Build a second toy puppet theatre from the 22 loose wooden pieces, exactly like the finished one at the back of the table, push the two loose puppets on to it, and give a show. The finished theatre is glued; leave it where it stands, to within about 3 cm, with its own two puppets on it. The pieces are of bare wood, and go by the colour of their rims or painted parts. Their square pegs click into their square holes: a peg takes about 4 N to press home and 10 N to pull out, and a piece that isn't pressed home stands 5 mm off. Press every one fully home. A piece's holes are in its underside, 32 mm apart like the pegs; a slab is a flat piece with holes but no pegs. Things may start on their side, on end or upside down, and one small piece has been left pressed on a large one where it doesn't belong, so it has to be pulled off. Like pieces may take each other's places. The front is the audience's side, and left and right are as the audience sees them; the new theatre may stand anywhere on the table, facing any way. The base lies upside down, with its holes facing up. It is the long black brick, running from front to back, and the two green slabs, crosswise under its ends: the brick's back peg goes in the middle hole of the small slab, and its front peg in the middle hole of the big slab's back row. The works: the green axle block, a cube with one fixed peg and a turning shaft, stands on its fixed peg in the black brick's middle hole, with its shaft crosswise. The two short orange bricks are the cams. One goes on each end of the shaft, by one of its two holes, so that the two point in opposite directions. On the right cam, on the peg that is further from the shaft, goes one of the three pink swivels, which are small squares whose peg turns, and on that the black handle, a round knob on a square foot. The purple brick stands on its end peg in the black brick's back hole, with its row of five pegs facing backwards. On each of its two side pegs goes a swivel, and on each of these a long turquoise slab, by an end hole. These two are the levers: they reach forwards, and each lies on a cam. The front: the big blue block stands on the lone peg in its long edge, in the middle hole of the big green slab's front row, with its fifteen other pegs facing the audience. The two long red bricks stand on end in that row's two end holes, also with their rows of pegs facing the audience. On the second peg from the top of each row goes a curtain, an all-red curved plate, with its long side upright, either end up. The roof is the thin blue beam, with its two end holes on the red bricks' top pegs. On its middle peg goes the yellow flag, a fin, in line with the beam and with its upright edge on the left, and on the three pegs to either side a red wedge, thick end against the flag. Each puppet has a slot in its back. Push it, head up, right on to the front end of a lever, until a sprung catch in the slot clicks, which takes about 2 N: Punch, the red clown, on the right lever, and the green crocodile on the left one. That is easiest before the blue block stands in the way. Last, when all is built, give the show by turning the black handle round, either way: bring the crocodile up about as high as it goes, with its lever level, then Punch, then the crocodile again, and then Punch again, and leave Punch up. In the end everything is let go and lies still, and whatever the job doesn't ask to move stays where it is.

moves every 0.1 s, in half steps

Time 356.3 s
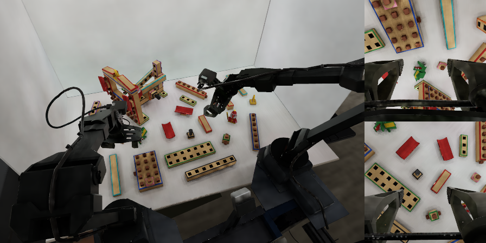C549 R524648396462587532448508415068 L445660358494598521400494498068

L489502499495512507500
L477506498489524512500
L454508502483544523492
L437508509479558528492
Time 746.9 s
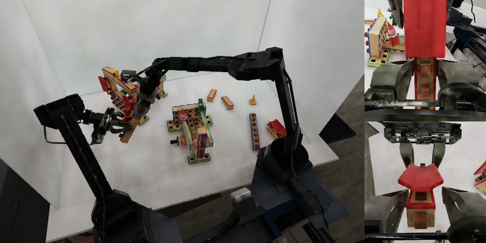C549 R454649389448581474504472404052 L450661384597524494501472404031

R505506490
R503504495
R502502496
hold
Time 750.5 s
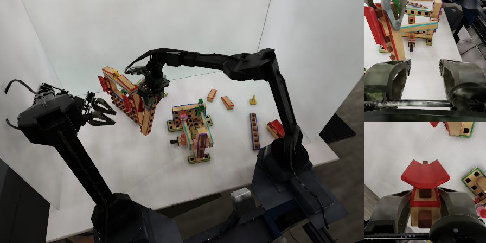C549 R468652401476596483439471426031 L441638373581559501512485402043

R566494589508592451490 L518440429513494555500
R560496588511590461490 L502460459503498540500
R559504589517588467490 L487474488495502525500
R547530576516564478490 L490488513482510494500
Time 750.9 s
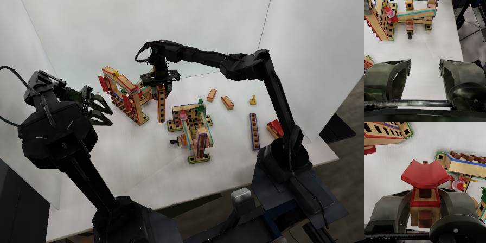C549 R478652416493600496405492471031 L441630367567574502515489402043

R538550562514542488490 L498484528474516473500
R526560536508518493490 L502492533477514467500
R527562513501504492490 L500496534485508473500
R521542503499498493490 L498500523493504485500
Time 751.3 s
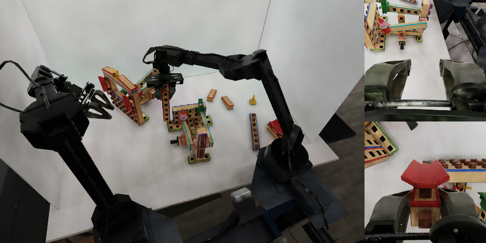C549 R481661421496600500402496483031 L441629371578562489505476403043

R516524500500498494490 L498500513496502495500
R514512504 L498500507
R511510504 L498500507
R510506502 L500502506
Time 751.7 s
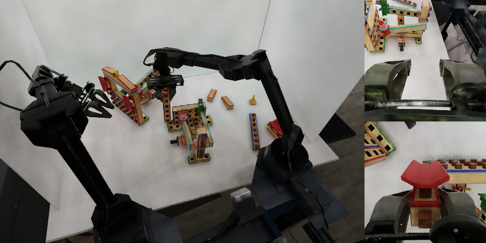C549 R481662421497600500402497483031 L441629372579560489505476403043

R510506502 L500502506
R510506502
R505502503
R504502502
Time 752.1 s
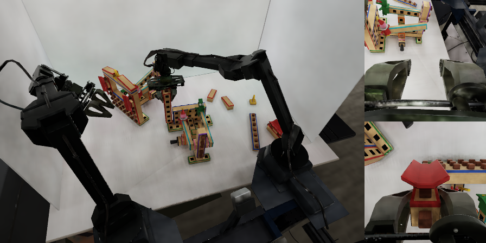C549 R482663421498600501402498482031 L441629373579561488505475403043

hold
hold
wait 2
R501496502
R503498503503500500490
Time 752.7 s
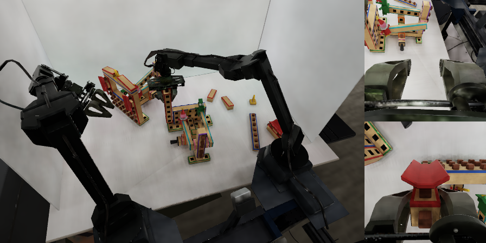C549 R483663422499600501402499482031 L441629372579561488505475403043

R503498503
R503496503
R501494502
R503494503
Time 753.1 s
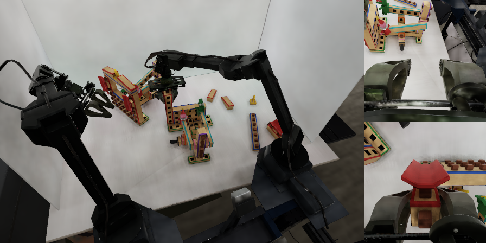C549 R483665422499600501402499482031 L441629372579561488505475403043

R503492503
R501492502
R501490502
R503486503
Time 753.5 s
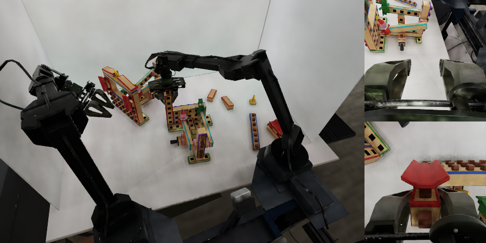C549 R484666422499600501402499482031 L441629373579561488505475403043

R503486503
R503486503
R501488504
R500490503
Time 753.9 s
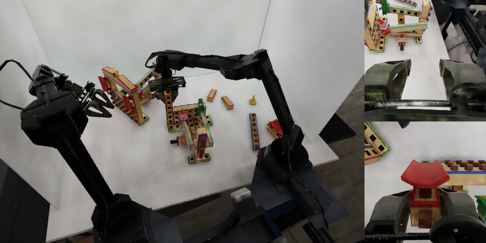C549 R484664422499600501402499482031 L441629373579561488505475403043

R498494501
R498496501
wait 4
R498502501
hold
hold
R500504500
R500506500
R500506500
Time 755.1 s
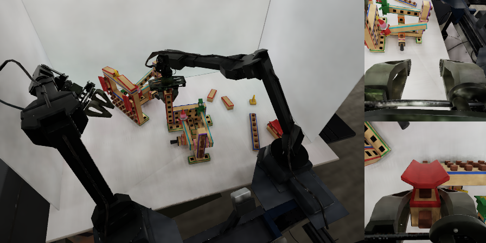C549 R484664422498600502402499482031 L441629373579561488505475403043

R499506498
R499506498
R500510497
R500508497
R500510497
